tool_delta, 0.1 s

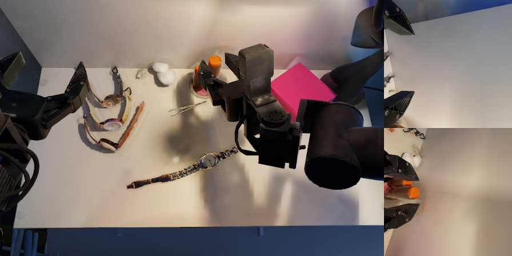R 73 604 383, -30 46 83, 94 0 34, 47. L -222 509 330, 16 27 95, 99 1 -17, 103. Camera 703, 3 93 36, 100 -4 0

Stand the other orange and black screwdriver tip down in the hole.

R507501464500500500511
